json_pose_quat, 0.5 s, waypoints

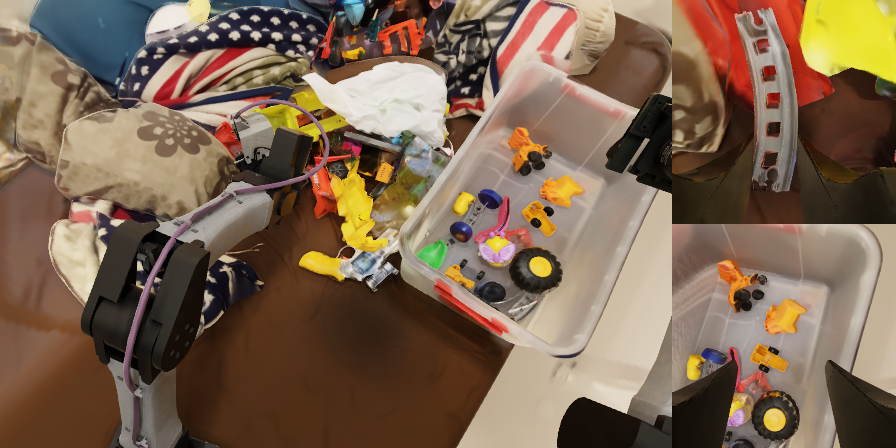R 579 -304 251, 78 -2 -62, -7 -100 -6, 66. L 498 268 18, 52 56 -65, 70 -72 -5, 29. Camera 145 2 770, 38 12 -92, 29 -96 -1
{"right": {"position": [0.579, -0.304, 0.251], "rotation": [0.011, -0.899, 0.044, -0.436], "gripper": 0.066}, "left": {"position": [0.498, 0.268, 0.018], "rotation": [0.180, -0.845, -0.331, -0.381], "gripper": 0.029}}

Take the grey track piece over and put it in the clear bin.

{"right": {"position": [0.562, -0.242, 0.263], "rotation": [0.100, -0.898, 0.058, -0.424]}, "left": {"position": [0.475, 0.241, 0.105], "rotation": [0.161, -0.844, -0.324, -0.396], "gripper": 0.000}}
